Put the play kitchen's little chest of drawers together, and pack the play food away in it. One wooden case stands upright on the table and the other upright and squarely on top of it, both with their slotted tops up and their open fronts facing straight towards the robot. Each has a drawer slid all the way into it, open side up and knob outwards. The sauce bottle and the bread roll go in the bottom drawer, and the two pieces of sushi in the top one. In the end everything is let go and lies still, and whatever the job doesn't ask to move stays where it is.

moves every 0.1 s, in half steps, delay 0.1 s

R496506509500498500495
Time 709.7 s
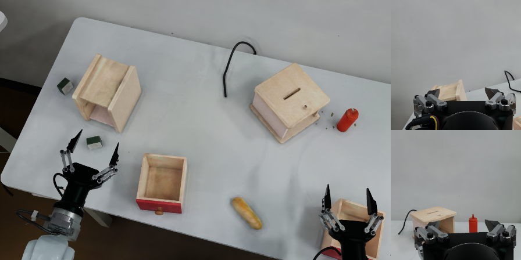C566 R586730319509509599599503490090e557699162 L445726349527506596593523472090e412702190

R490510519498498500495
R480520538493488498485
R475526549488480495487
R476528555484474494477
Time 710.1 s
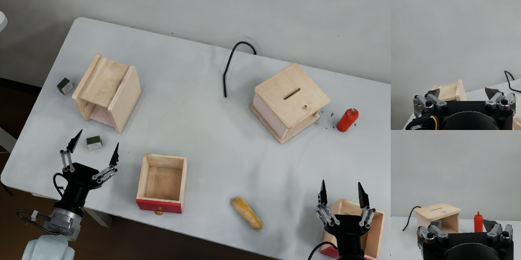C566 R583734325502514599600502498076e562700167 L445726349527506596593523472090e412702190

R475526558482470492483
R477524559482468492476
R478524561482468492483
R480524561484468492483
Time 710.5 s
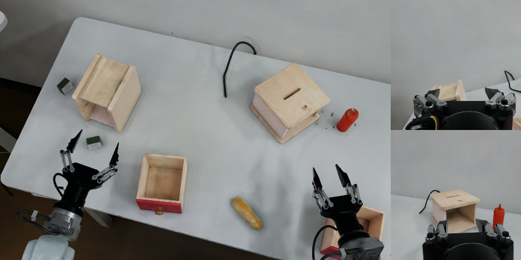C566 R576741336481528594598500520049e575701179 L445726349527506596593523472090e412702190

R480524561484468492490
R482526560482470492494
R482522560484472492500
R492510541490482494500
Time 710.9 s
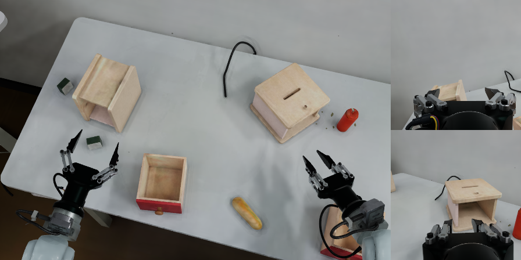C566 R570747346462541583591500541039e585701194 L445726349527506596593523472090e412702190

R494510536493486496500
R489518531489484497500
R488514534491484496500
R495508528495488495500
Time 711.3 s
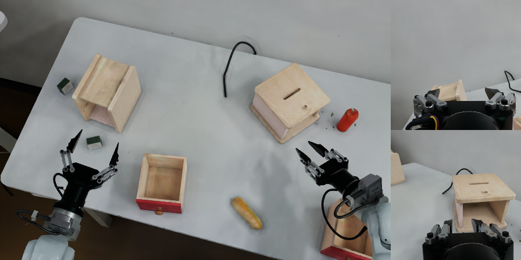C566 R568750352455547576586500551039e589700206 L445726349527506596593523472090e412702190

R495510522495494497500
R494510516
R491508515498498500500
R491510513
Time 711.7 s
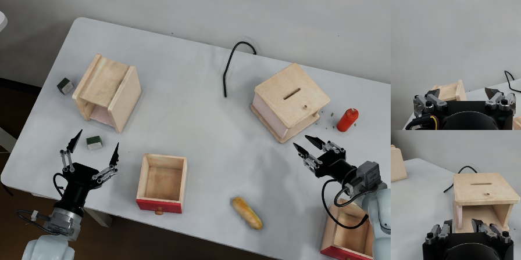C566 R567752356453550573584501554039e590700212 L445726349527506596593523472090e412702190

R493508512498498499500
R491508513
R493506512500496500500
R495504505
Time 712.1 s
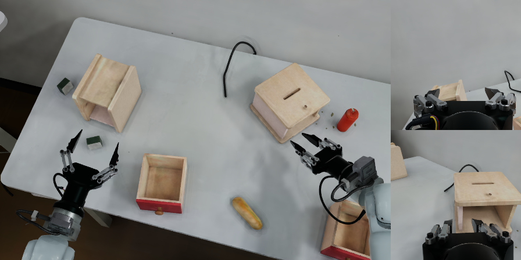C566 R565753358452550572583501555039e590700215 L445726349527506596593523472090e412702190

hold
hold
hold
R494508510
R488514517
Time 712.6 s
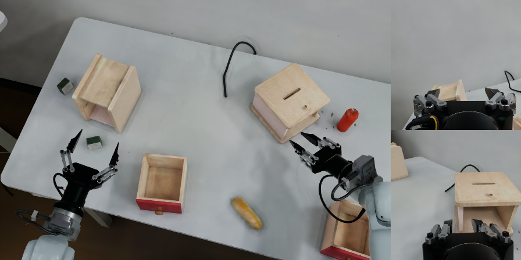C566 R565753358452550572583500556039e589700217 L445726349527506596593523472090e411702191

R475522533498498500500 Le449492510
R470528544 Le434488516
R463530552 L498504507499504502491
R463532552 L486502518498500500491
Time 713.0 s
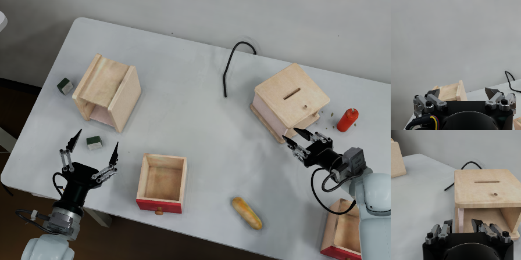C566 R561759366451551571583501556039e586702225 L445726349528506596593523471088e403701194

R465526543 L466500539493500504485e423496546
R472520538 L459500549489504505490e406492560
R480514528502500500485 L456494556484510512488
R485512522500500500485 L452498557477510514493
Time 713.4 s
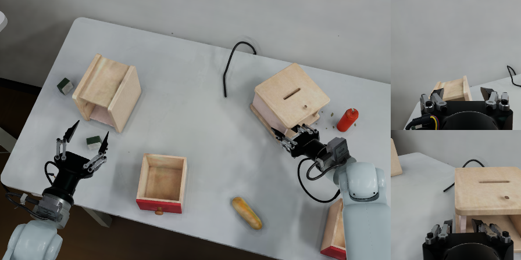C566 R555764373451551571583500556035e581704232 L438729357531517593591523465072e393701202

R492508510500500500466 L449488562477510516491
R497500505500500500473 L451486561477512516494
R500500500500500500485 L451490561476512518492
R500502500500500500493 L446494565476512518495
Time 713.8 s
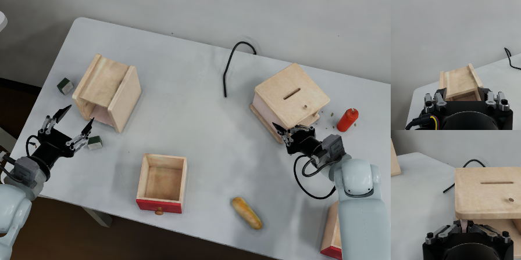C566 R554764374451551571582501557009e580704234 L429729367537538585585523452062e380698217

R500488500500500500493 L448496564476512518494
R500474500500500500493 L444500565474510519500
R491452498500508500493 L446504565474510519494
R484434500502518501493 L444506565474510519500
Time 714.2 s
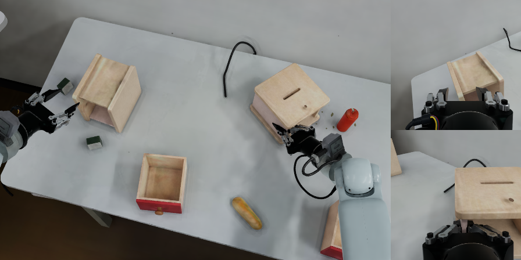C566 R554762373453553571584502554009e579705231 L421729378540558571577520440055e368691238

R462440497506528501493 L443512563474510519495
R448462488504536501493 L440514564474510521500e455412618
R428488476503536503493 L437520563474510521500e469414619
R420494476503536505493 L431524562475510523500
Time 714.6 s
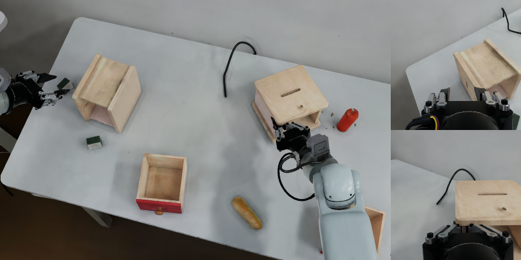C566 R549754373474552582595498531009e570711222 L414733389541574553568514428050e362680261

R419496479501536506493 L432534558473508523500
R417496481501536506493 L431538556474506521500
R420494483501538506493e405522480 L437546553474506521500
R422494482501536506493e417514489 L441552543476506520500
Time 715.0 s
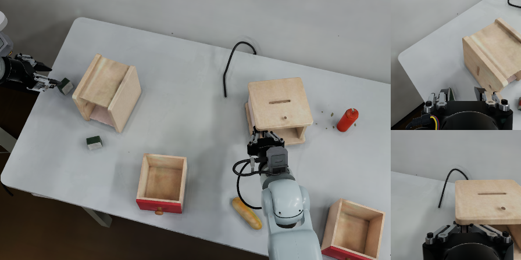C566 R539755369499551586600499501009e551717215 L407742397535588532559506419050e367673282

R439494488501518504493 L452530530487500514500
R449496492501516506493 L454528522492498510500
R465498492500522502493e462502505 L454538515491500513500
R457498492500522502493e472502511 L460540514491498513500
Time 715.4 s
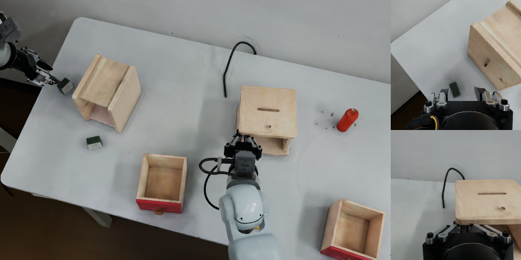C566 R530755366513551585599500484009e540719214 L406749401531593521554500416050e376672294

R464498496500512502493 L458528512496496509500
R471504499500506502493 L457522510499496506500
R479508499502506501493 L459522508499496506500
R483512496500506502493e520498514 L465518507500496508500
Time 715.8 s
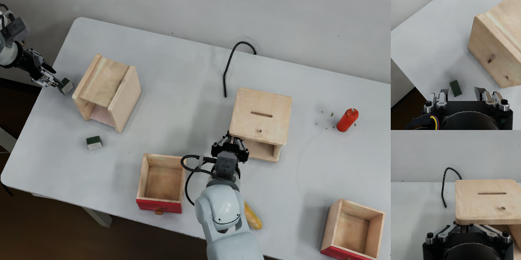C566 R526755366520550584597501477009e537719216 L405754402530594517553498415050e382672300

R484514494e535498518 L463516507502496508500
R487516497498500499492 L463516507501494506500
R486518495498502499492 L459516508501494506500
R485520496498504500493e518498516 L461514508504496507500
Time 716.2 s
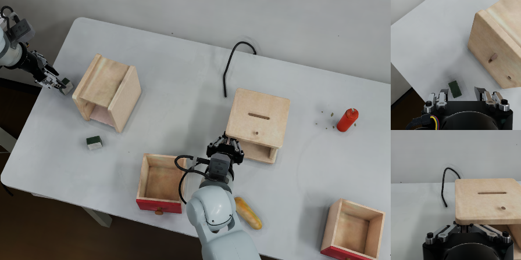C566 R524756366523550584596501473009e540719219 L406757402530594515553497415050e384672301

R486520495e524498515 L458508506504496507500
R490516494 L460506504503496505500
R493514496 L460504504503494505500
R493514496 L460502506501494506500
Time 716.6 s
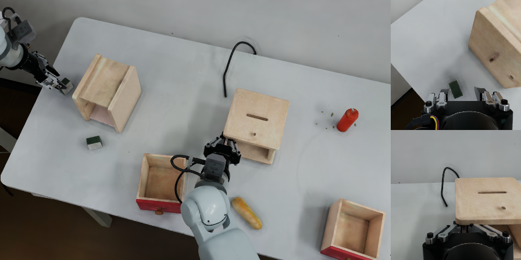C566 R523757366524549584596501472009e542718220 L406758403530594516553498415050e385672302

R493514496 L460500506503494505500e485486497
R493514496 L460500506503496505500
R493514496 L466502502501496506500
R492514494 L486500503
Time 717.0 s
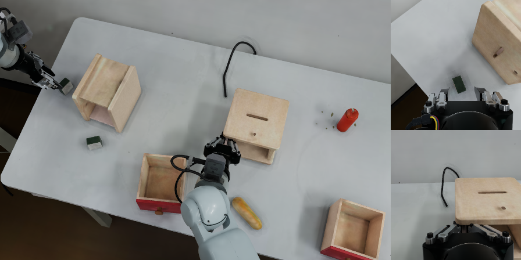C566 R523757366524549584596501472009e542718220 L402758403527595517554499416050e384671302

R492514494 L492500502
R493514496 L494500501
R493512496 L496500499
R493512496
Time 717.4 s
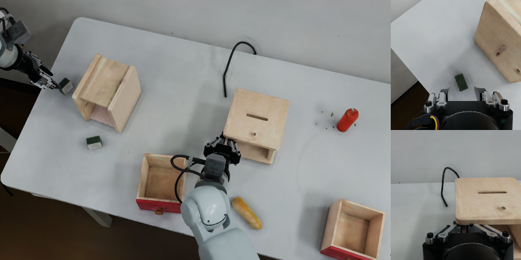C566 R523757366524549584596501472009e542718220 L401758403527595517555500417050e383671301

R495512495
R494512493
R492512494
R495510495500498500493
R497508495502498500493
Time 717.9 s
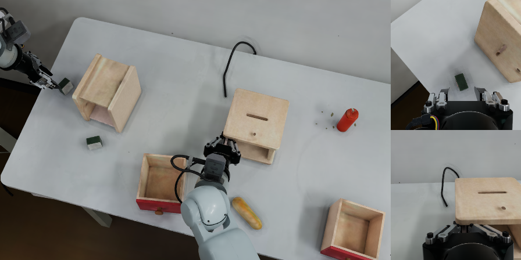C566 R523757366524549584596501472009e543718221 L401758403527595517555500417050e383670301

R497506497504498499493e539496509
R499502496e546494513
R500500500501498498524
R500498502502498500524
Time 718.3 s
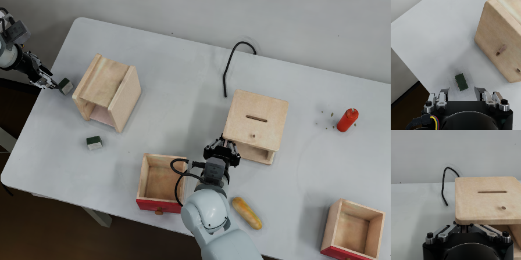C566 R523758365524548584596501473012e548717222 L401758403527595518555500417050e383670301

R501498498502500500520e527494510
R504498493504502499506e533494510
R504496491
R503496489
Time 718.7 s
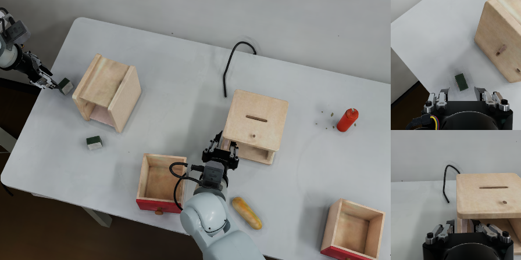C566 R522759363523548585596501473031e552717222 L401758403527595518555500417050e383670301

R501494477
R496492466e526496488
R493494463e530494489
R495492470
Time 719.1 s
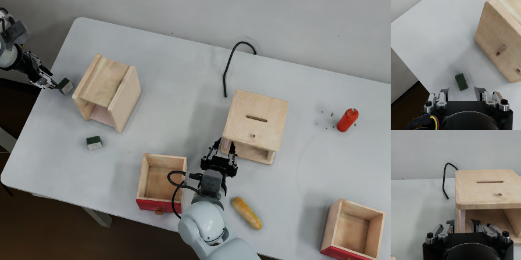C566 R520760357523548585596501473031e554717220 L401758403527595518555500417050e383670301

R499490478
R500494484
R501492487
R501490487e519494503
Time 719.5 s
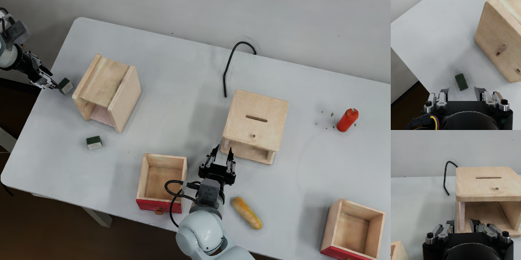C566 R520760353523548585596501473031e557716218 L401758403527595518555500417050e383670301

R501492485e524494504
R502488491
R502488491
R500488492
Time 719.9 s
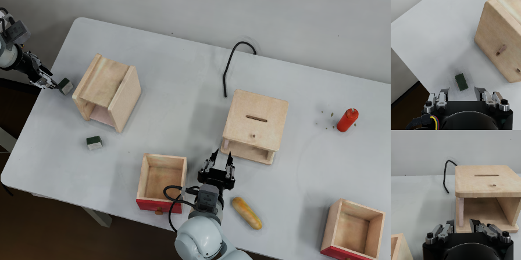C566 R519760351523547585596501473031e559715218 L401758403527595518555500417050e383670301

R503492495
R504492499e509498504
R504492501
R503488505
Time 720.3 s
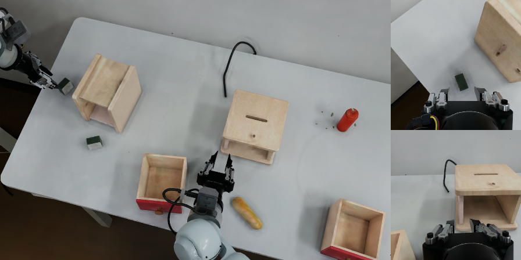C566 R518760349523548585596501473031e560715218 L401758403527595518555500417050e383670301

R505488505
R505490503
R502494501
hold
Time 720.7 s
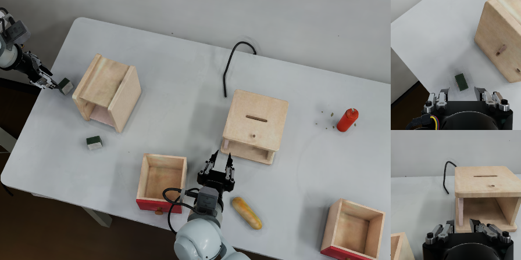C566 R519759350523547585596501473031e560715218 L401758403527595518555500417050e383670301

hold
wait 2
L503510503502496500500
L506518507503490497500
L511526502506480492500
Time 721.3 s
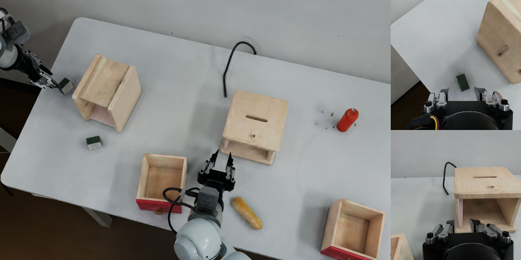C566 R519759350524547585596501473031e560715218 L401759404526594520558501419050e382672299

L515526501510472489500
Re513496511 L511528495510468489500
Re514494513 L510528498509468487500
L514530499508476490500
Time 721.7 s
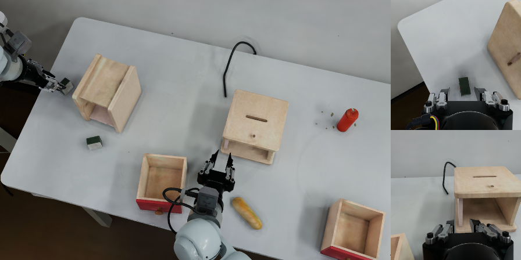C566 R519759350524547585596501473031e561715219 L403764406527590533575501434050e381679293

L515532503504484493500
L518526506501492496487
L510522506500498498487
L503512505500500500460
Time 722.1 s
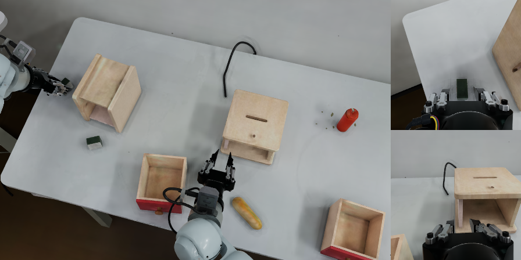C566 R519759350524547585596501473031e562715220 L405769406528589537580500440040e382683290

Re511496510 L502506501500500500460
Re509496510 L502502501500500500472
L502502500500500500479
L502502500500500500479
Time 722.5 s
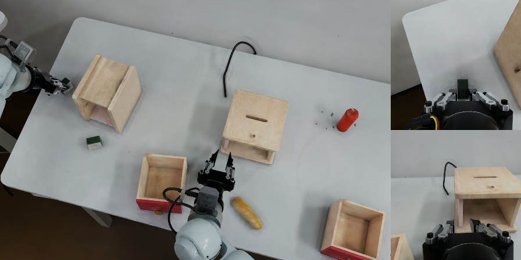C566 R519759350524547585596501473031e563714221 L405770407527589537580500440022e383684290

L502502500500500500479
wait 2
L502488500
L502476500
L499458486
L499448469
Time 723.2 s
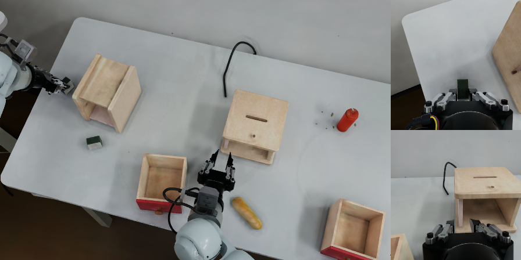C566 R519759350524547585596501473031e563714221 L406766405527589537580500440022e379681289

L503454452
L506468439499502502490
Re511496512 L500484424494504508490
Re512494514 L508484424496504507490
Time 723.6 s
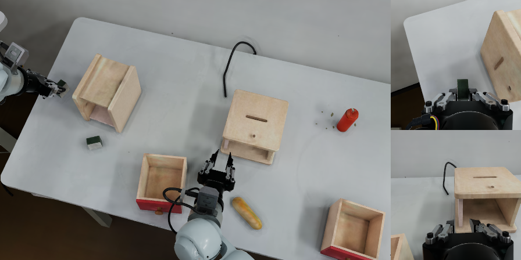C566 R519759350524547585596502472031e563714221 L406759395527589537581499442022e365668283

L511482425496504507490
L515484426495504505490
L513484429495504503490
L515486428495502503490
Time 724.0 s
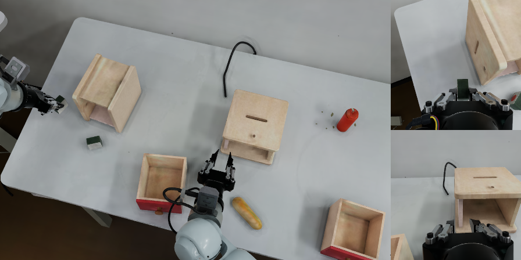C566 R519759350524547585596501473031e564713222 L408756380525591533580500441022e357655278

L515486428495500503490
L521486427495502503490
L524484430495502503490
Re509496510 L527484432
